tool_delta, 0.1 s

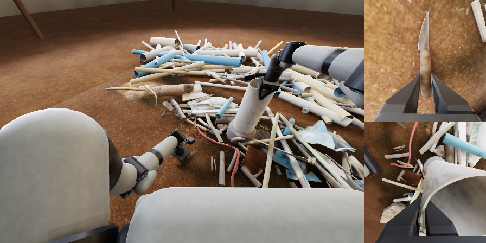R 382 395 545, -5 100 -6, 29 7 95, 5. L 12 739 403, 26 96 -2, 66 -20 -72, 24. Base. Camera 762, 0 72 69, 100 -1 0

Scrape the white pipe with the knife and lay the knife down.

R500500500500500500515 L500500500500500500515 B500500500
